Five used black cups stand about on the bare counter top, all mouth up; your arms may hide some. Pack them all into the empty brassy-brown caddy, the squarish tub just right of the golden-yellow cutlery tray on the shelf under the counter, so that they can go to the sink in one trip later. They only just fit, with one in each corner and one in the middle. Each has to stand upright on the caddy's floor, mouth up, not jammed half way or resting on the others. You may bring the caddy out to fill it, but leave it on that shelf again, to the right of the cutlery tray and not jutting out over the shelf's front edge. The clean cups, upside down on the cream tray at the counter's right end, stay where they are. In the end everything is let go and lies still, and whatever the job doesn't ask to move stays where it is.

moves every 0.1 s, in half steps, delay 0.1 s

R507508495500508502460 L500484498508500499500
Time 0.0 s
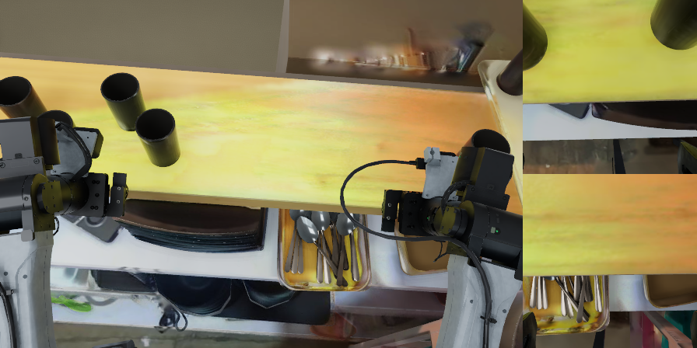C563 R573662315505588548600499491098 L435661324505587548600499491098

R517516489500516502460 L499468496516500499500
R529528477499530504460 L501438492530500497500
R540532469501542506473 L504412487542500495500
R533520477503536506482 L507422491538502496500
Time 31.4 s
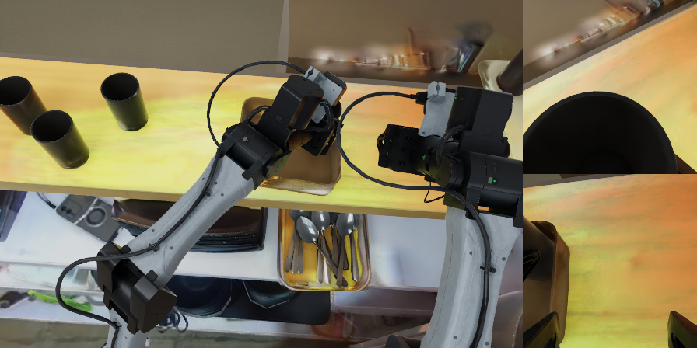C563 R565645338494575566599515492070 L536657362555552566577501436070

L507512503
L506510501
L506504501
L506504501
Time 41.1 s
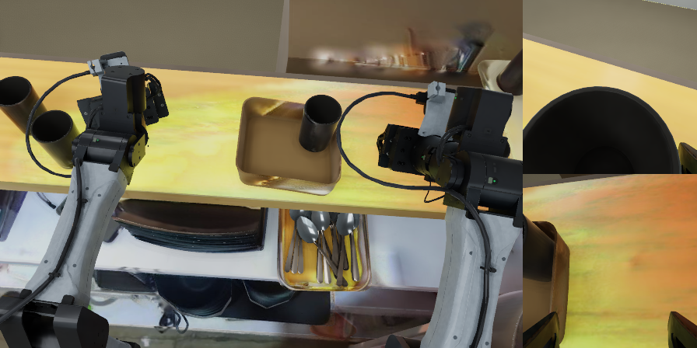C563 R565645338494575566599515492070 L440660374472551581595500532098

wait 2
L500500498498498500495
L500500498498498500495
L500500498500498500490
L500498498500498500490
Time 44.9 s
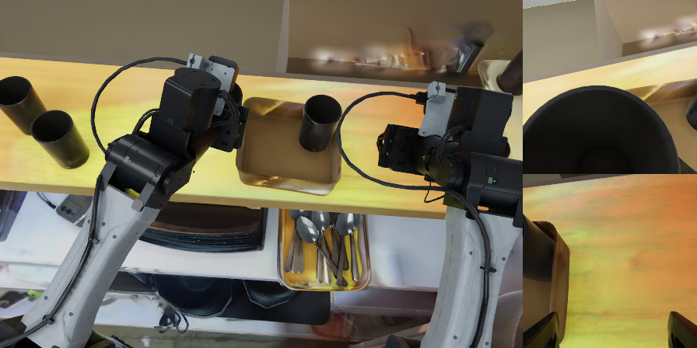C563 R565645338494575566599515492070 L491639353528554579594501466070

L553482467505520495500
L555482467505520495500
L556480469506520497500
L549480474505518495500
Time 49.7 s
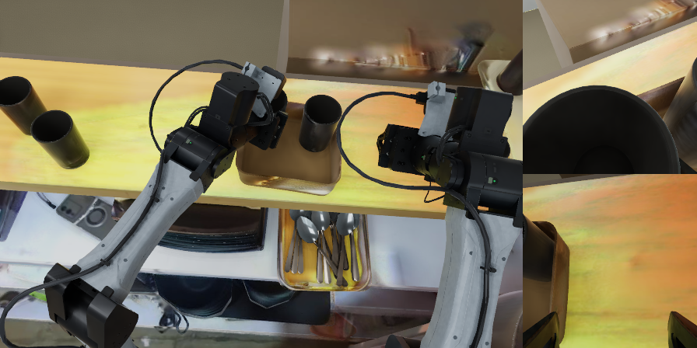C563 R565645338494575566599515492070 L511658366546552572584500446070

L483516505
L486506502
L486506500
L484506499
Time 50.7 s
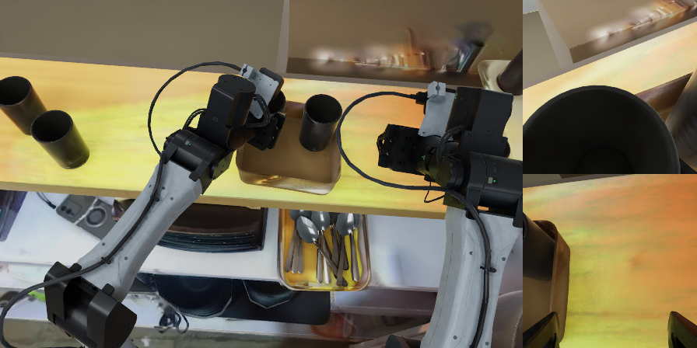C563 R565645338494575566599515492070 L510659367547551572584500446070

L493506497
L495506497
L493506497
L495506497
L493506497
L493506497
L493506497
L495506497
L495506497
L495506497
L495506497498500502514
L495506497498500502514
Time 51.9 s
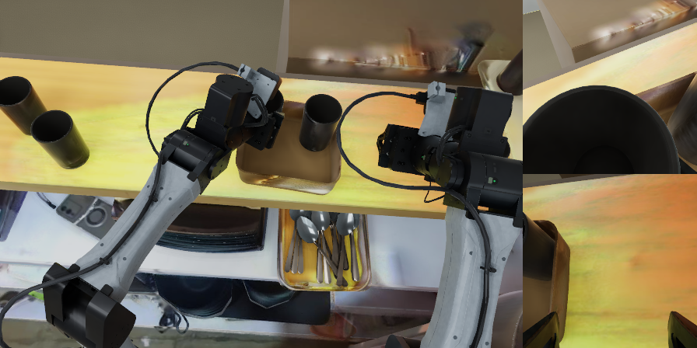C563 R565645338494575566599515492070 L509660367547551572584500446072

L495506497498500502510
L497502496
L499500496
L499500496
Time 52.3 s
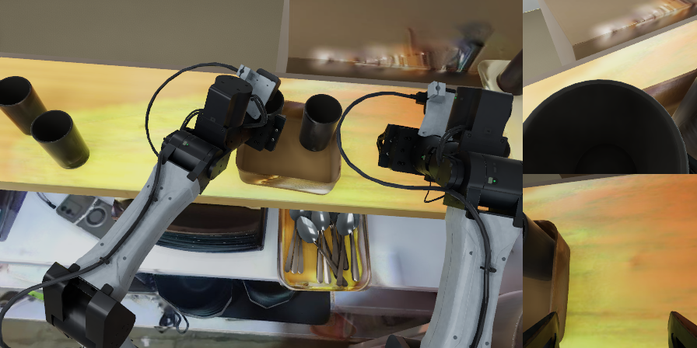C563 R565645338494575566599515492070 L509660367546551572584500446083

L491482483
L483466470
L465436445
L450412427498498500500
L432420430498490500500
L422438442498486500500
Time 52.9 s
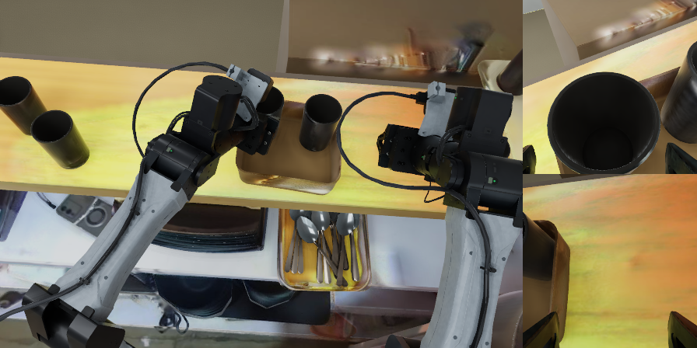C563 R565645338494575566599515492070 L504651360546551573585500447083

L415470453496480503500
L411502464490476504500
L410524470488472504500
L409530474488470504500
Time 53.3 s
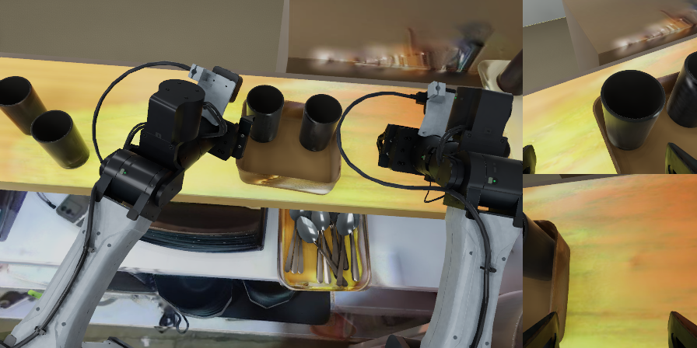C563 R565645338494575566599515492070 L491642352541547578588501453083

L435524484490476502500
L435516484492476501500
L428514483492476501500
L413518477492472501500
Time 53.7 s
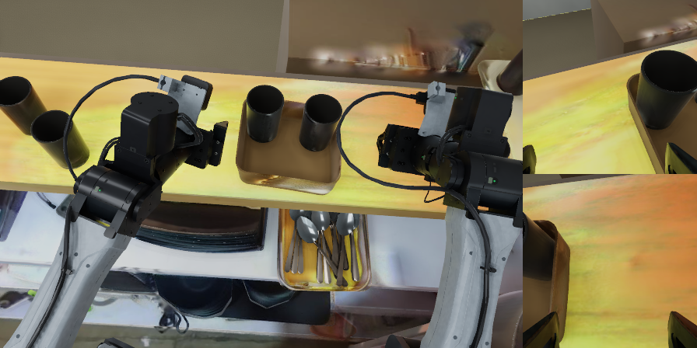C563 R565645338494575566599515492070 L479643349531549582593501464083

L434514482492476501500
L436514480494476499500
L430516481492476499500
L411522478492472499500
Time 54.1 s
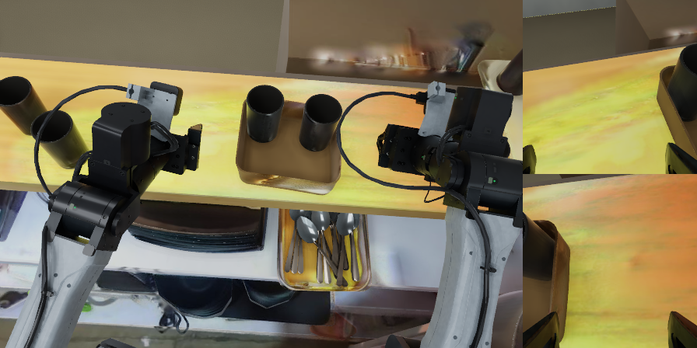C563 R565645338494575566599515492070 L468643346522549585597500475083

L434514482492478501500
L438514480494478501500
L432518480492478499500
L413522477492472499500
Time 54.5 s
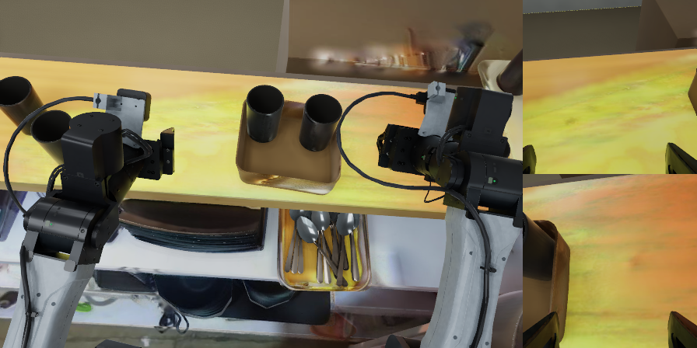C563 R565645338494575566599515492070 L457643344512548587599501486083

L436516482492478499500
L444516481492482499500
L436518480492480499500
L417520477492474499500
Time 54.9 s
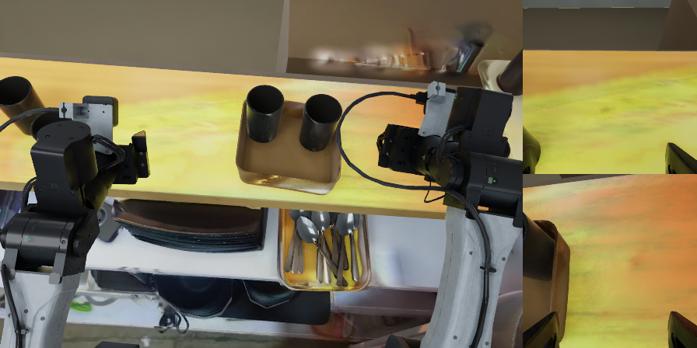C563 R565645338494575566599515492070 L444643341501548588600500499083

L442518479492482499500
L452516481492486499500
L455518485491488497500
L449520484491486497500
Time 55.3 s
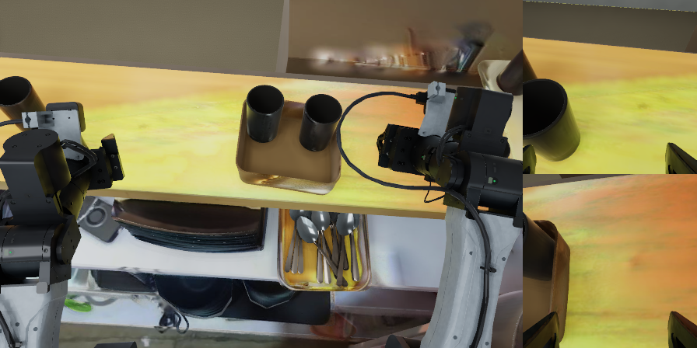C563 R565645338494575566599515492070 L433643338489548587599500512083

L457520485491490497500
L470518487492494499500
L485518492492498499500
L489518494492498499500
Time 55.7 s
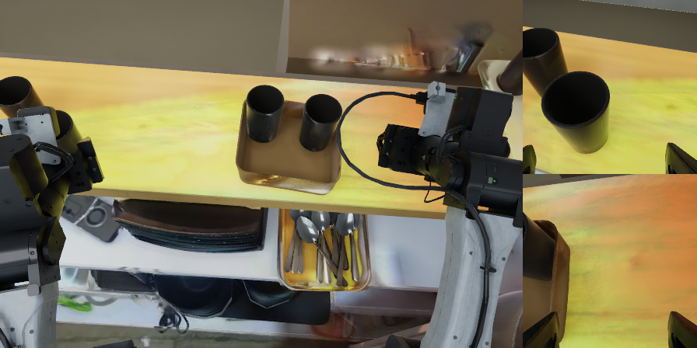C563 R565645338494575566599515492070 L424643335482548586598500520083

L491518493493498497500
L487516494493496497500
L487516494493496497500
L487514496493498497500
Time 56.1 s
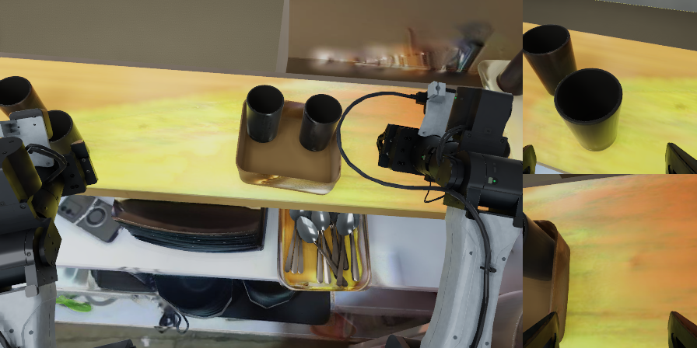C563 R565645338494575566599515492070 L422644335480549585597500523083

L487514494493498497500
L491514495493498497500
L498514498494500499500
L502514500494502499500
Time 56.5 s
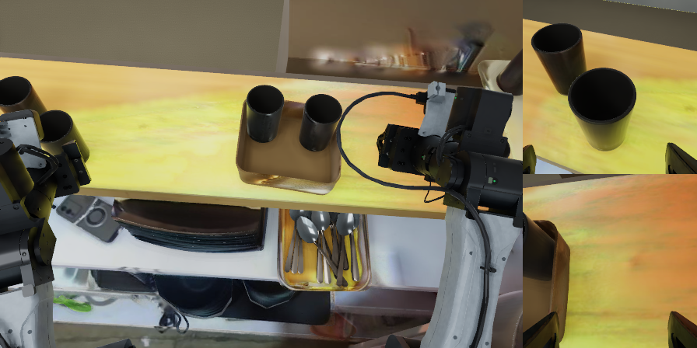C563 R565645338494575566599515492070 L419644334478549584597500525083

L504514499494502499500
L504514499493502497500
L504514499493502497500
L504514499493502497500
L502514500493502497500
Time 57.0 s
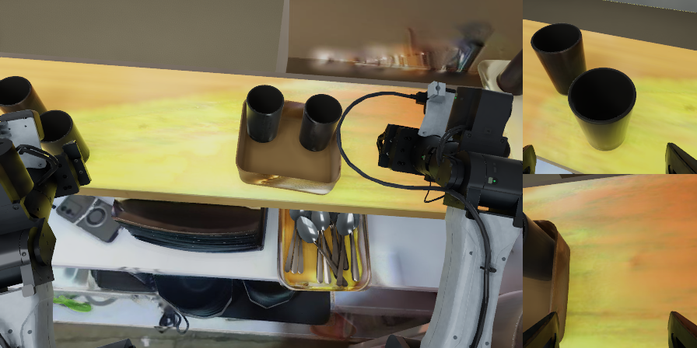C563 R565645338494575566599515492070 L419644334478549585597500525083

L502514500493502497500
L504514499494502499500
L504514499494502499500
L504514499493502497500
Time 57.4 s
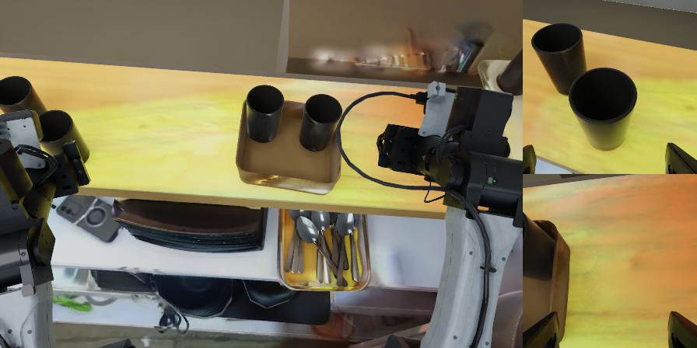C563 R565645338494575566599515492070 L419644334478549585597500525083

L504514499493500497500
L504514499493500497500
L499524508493500497516
L497536519493500497516
L490554540493500497508
L484560555
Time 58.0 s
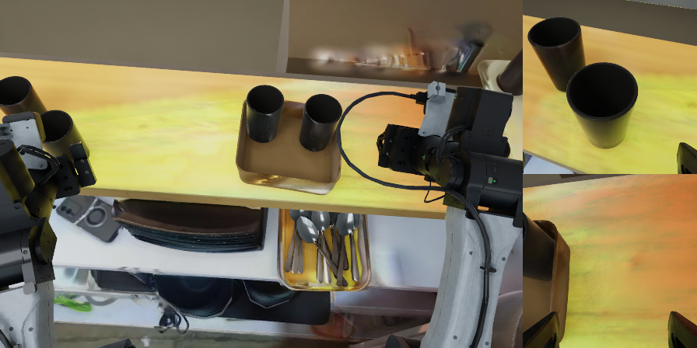C563 R565645338494575566599515492070 L419647335479550584597500525098

L483550557
L483538557
L486520555
L490516552
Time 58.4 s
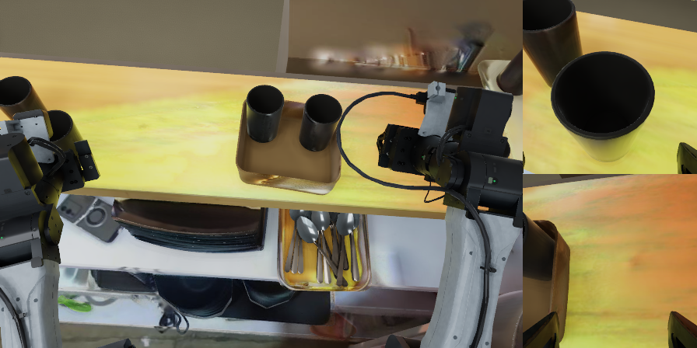C563 R565645338494575566599515492070 L416655341478553582597500525098

L491518546
L494520537
L497516529
L498516527
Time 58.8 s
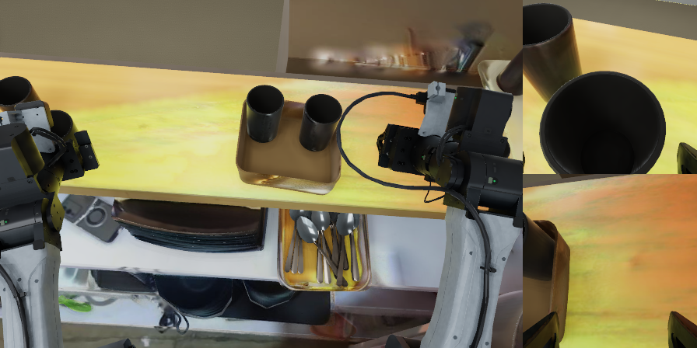C563 R565645338494575566599515492070 L415657347478551583597500525098

L498518527
L496520527
L496522527
L498522525
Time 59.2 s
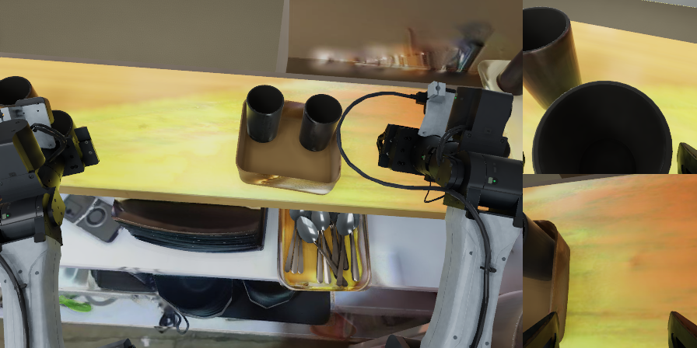C563 R565645338494575566599515492070 L414658349478550584597500525098

L499518518
L500516514
L502514512
L502516510
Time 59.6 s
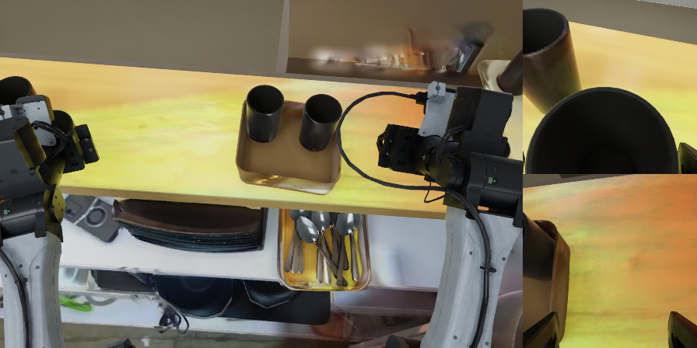C563 R565645338494575566599515492070 L413658351478550584597500525098

L502516510
L502516510
L502516510
L502516510
L502516510
L501514508
L503508506
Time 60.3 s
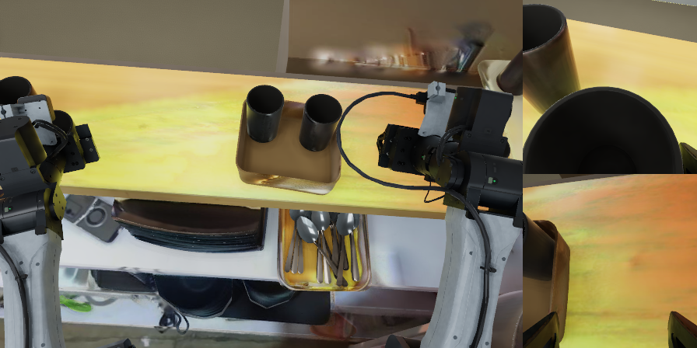C563 R565645338494575566599515492070 L413659352478551583597500525098

hold
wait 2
L502500502500500500495
L502500502500498500495
L500500500500498500490
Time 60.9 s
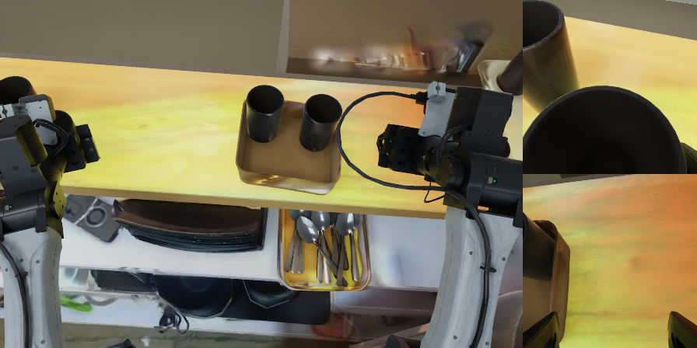C563 R565645338494575566599515492070 L413660352479552583597500525095

L498500500500498500490
L500500500500498500490
L500500500500498500490
L500500500500498500490
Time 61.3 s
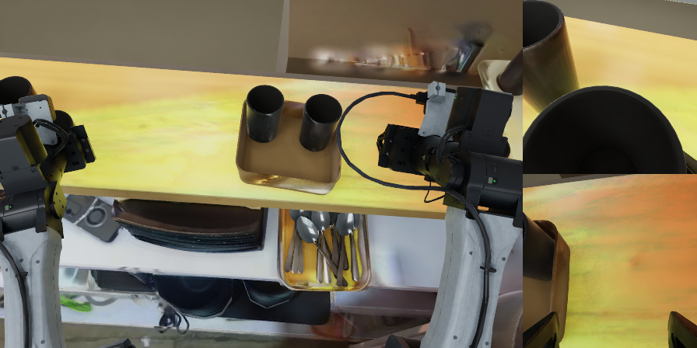C563 R565645338494575566599515492070 L413660352479552583597500525081

L500500500500498500490
L500500500500498500490
L500502500500498500490
L500502500500500500490
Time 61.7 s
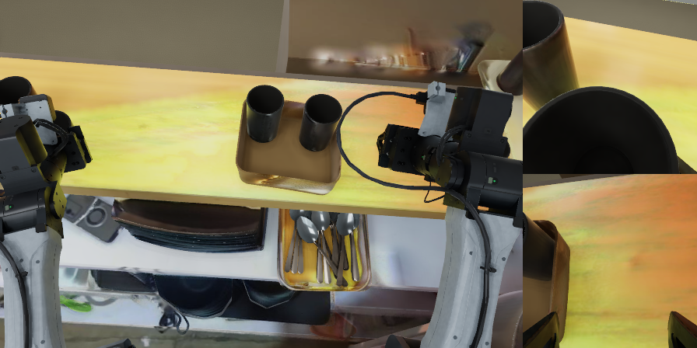C563 R565645338494575566599515492070 L413660352479552583597500525070

L500502500500500500495
L500502500500500500495
L500480498500500500495
L500458498500502500505
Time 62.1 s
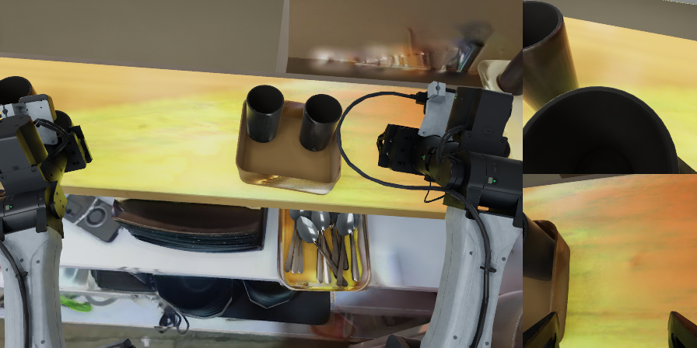C563 R565645338494575566599515492070 L413660352479552583597500525070

L505414495500506500500
L509374491502508500500
L546372483502512502500
L581398475498514500500
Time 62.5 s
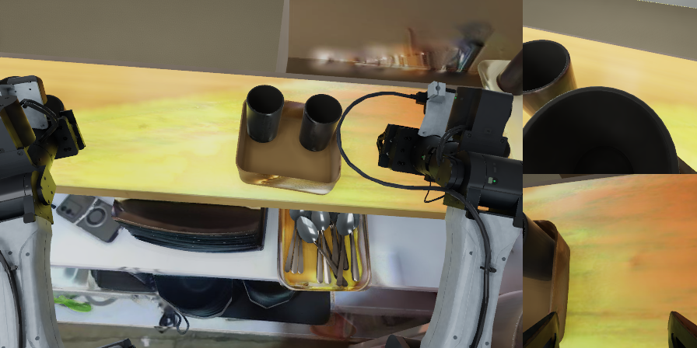C563 R565645338494575566599515492070 L414647353480550584597500524070

L601458472492514499500
L595496475488508498500
L579512473489500498500
L543504477494494499500
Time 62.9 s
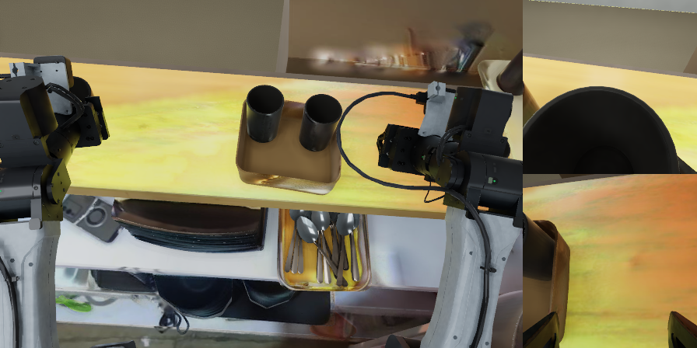C563 R565645338494575566599515492070 L431638352490550586599500512070

L541494477500492498500
L547490476502492500500
L565486475502496500500
L543486477
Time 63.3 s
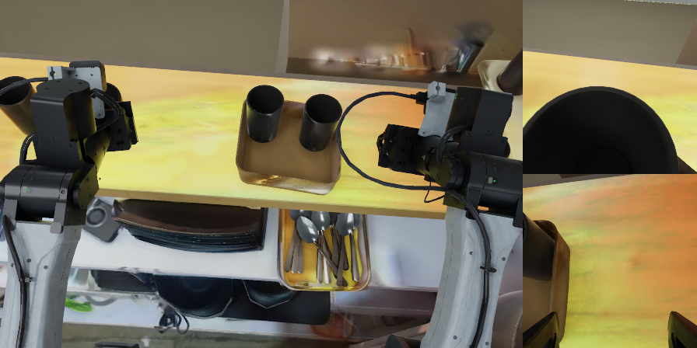C563 R565645338494575566599515492070 L443639351492552585600501509070

L535486476502492500500
L541482479504492499500
L566482479504496499500
L544480485504496499500
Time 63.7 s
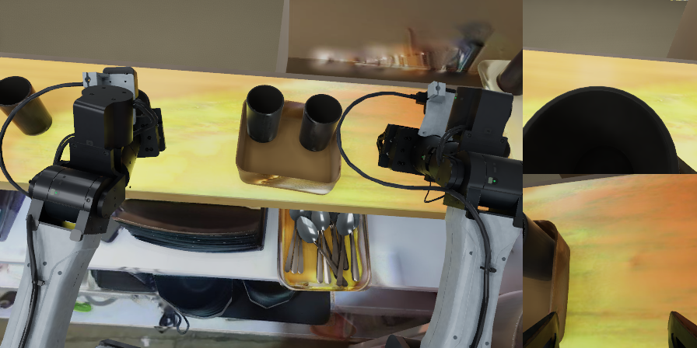C563 R565645338494575566599515492070 L454640348494553585600501506070

L537482488504492499500
L541482487504492499500
L563480486504496499500
L543482489504496499500
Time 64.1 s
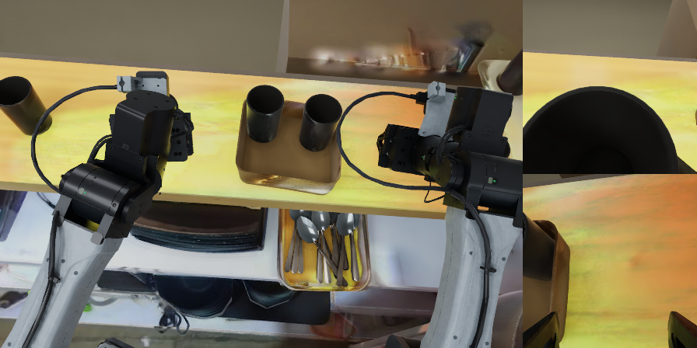C563 R565645338494575566599515492070 L466639347497553585600501503070

L537484490504492499500
L541484487504492499500
L561482486504496499500
L541484489
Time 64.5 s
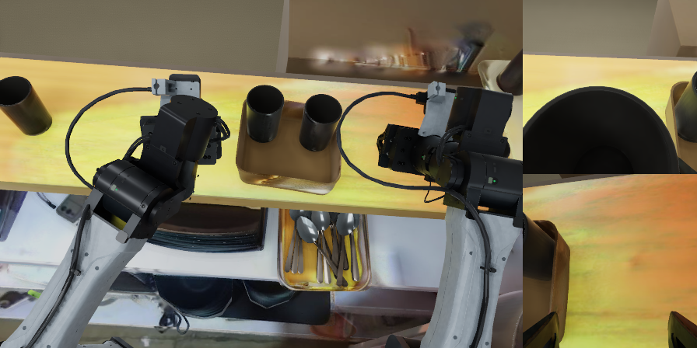C563 R565645338494575566599515492070 L477639346500552585600501500070

L537486490502494500500
L541484489502496502500
L561482488504498501500
L541488489
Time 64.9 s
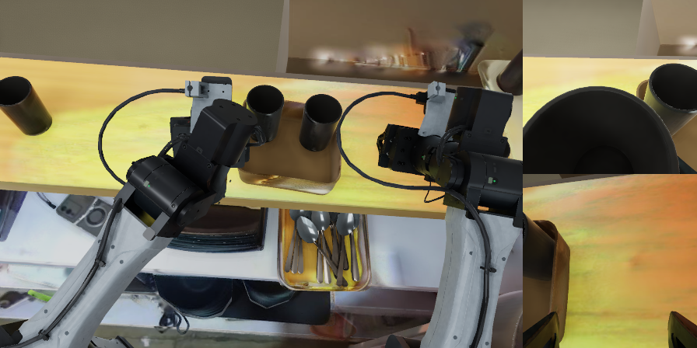C563 R565645338494575566599515492070 L488639345503552585600500497070

L537492492502496502500
L541488491502496502500
L559482491504498499500
L543486489
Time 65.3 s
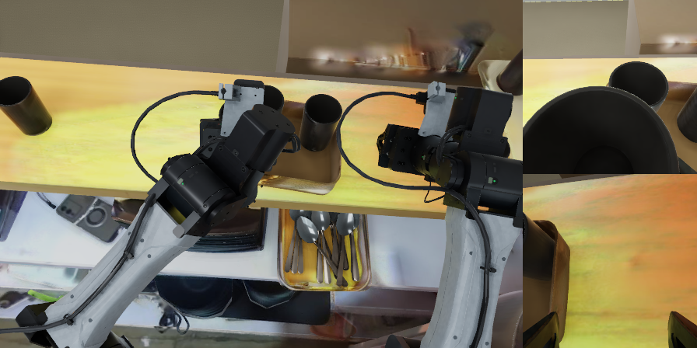C563 R565645338494575566599515492070 L499639344506552585600500493070

L533492491500496502500
L525490492501496504500
L532486495
L531492491503498504500
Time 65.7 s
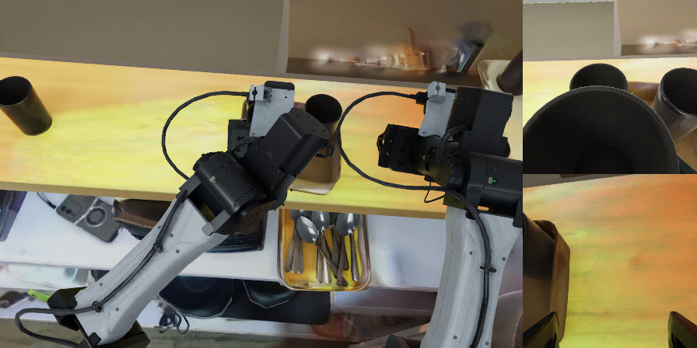C563 R565645338494575566599515492070 L510638343509552585599499490070

L521496493
L503496495501494504500
L499490496503494504500
L497490496503494504500
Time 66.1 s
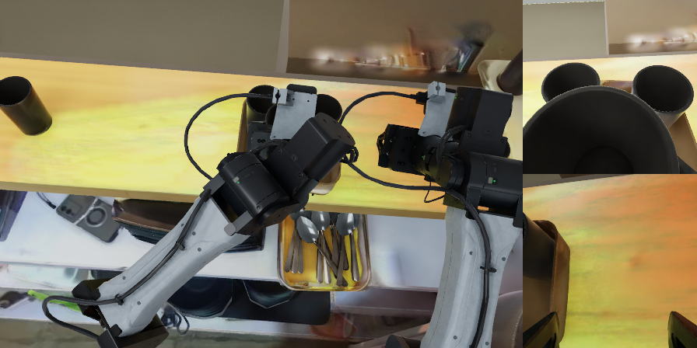C563 R565645338494575566599515492070 L516639342511552585599500488070

L499490496503496504500
L502492498
L502494498501496504500
L504494497501496504500
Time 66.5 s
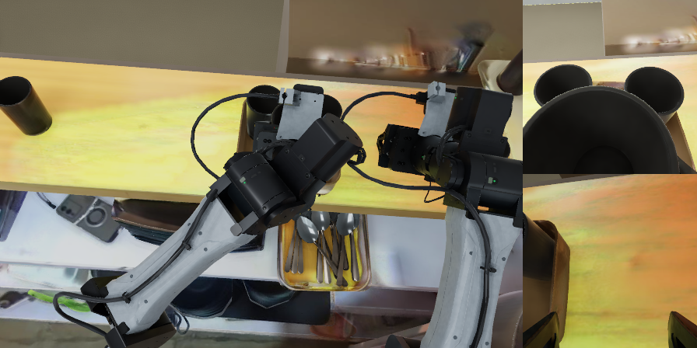C563 R565645338494575566599515492070 L519638341511552585599499487070

L497496496501494504500
L491498495501494504500
L485496496501494504500
L484494499503494504500
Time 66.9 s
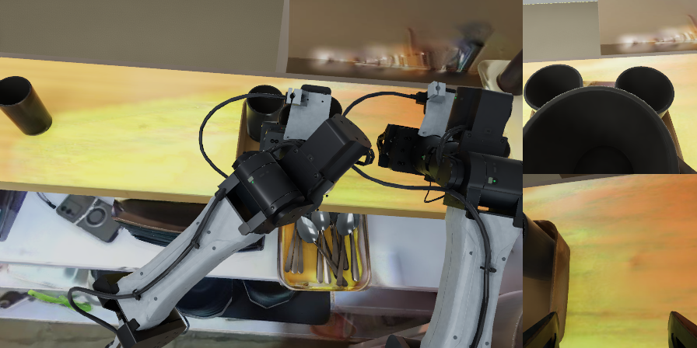C563 R565645338494575566599515492070 L521638341512552584599499486070

L484494499503494504500
L484494501503494504500
L484494501503494504500
L484494501503494504500
L484494501503494504500
L484494501503494504500
L486494498503494504500
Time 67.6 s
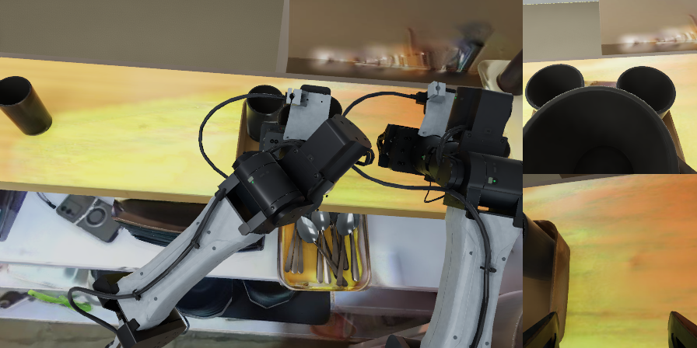C563 R565645338494575566599515492070 L520638341511552585599500487070

L488494498
L492494499
L496494499
L498494498
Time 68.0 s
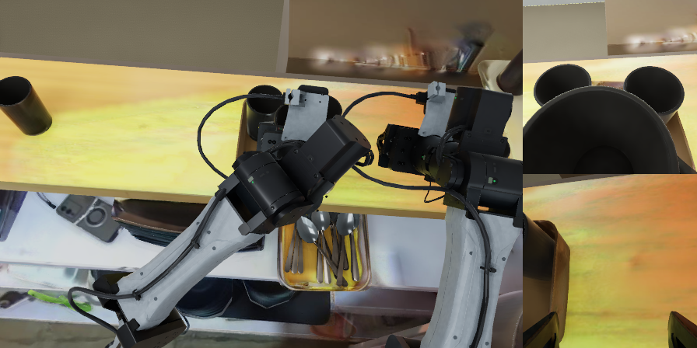C563 R565645338494575566599515492070 L519638341508552585599502489070

L498494498
L498494498
L498494498
L498494498
L498494498
L500494498
L498494498
L498494498
L500494498
L500494498
L502512514
L505530532
L507556541
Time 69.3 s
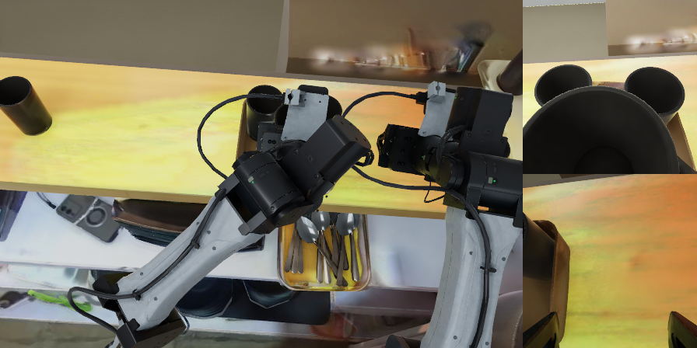C563 R565645338494575566599515492070 L519640342508552585599503489070

L504552540503502493500
L503532532506504487500
L508508525509506482500
L509482517511506482500
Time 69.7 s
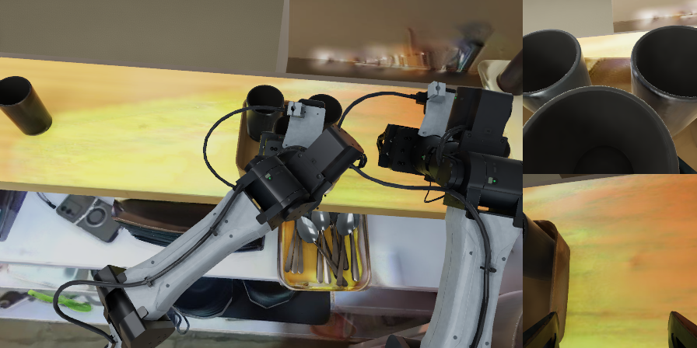C563 R565645338494575566599515492070 L520656347503556583599508491070

L506482515510504484500
L504488514508504487500
L500496512504504489500
L500496510505504491500
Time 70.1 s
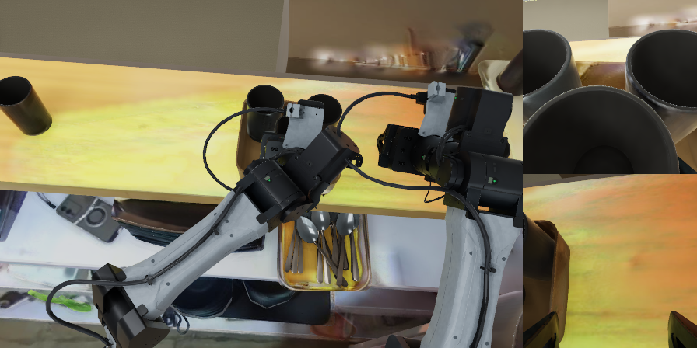C563 R565645338494575566599515492070 L521658350505553584599505491070

L500490510505504491500
L499490508503506493500
L499494508501506494500
L498498511501506496500
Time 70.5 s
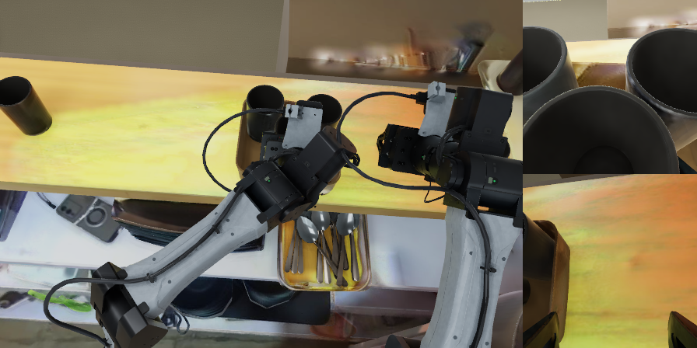C563 R565645338494575566599515492070 L521659351506552585600503491070

L497500509499506496500
L497500507
hold
hold
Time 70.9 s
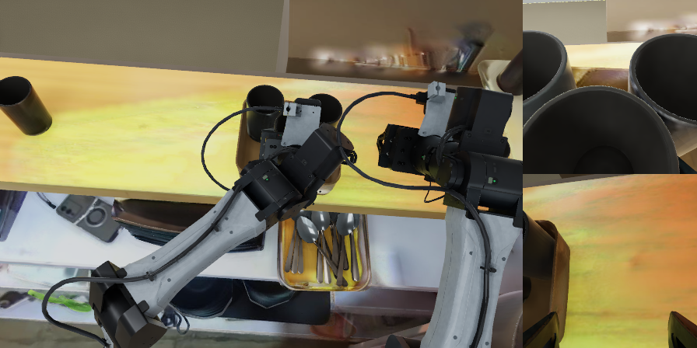C563 R565645338494575566599515492070 L521659353507551586600501491070

hold
hold
hold
hold
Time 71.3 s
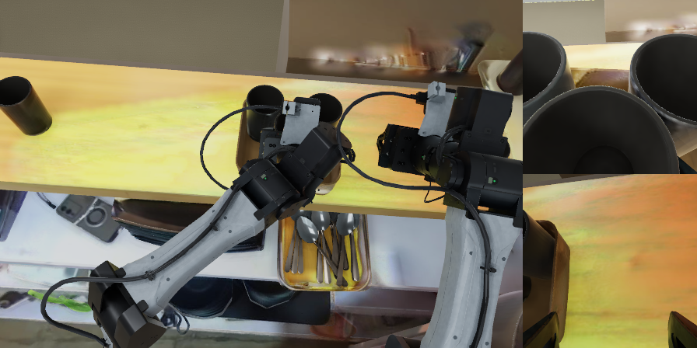C563 R565645338494575566599515492070 L521659353508551586599501490070

hold
hold
hold
hold
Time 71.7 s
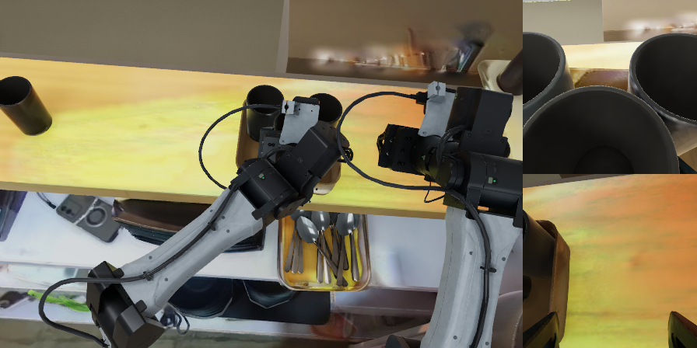C563 R565645338494575566599515492070 L521659353510552585599501488070

L499500496500498500514
L498500498500498500514
L500498498500498500510
hold
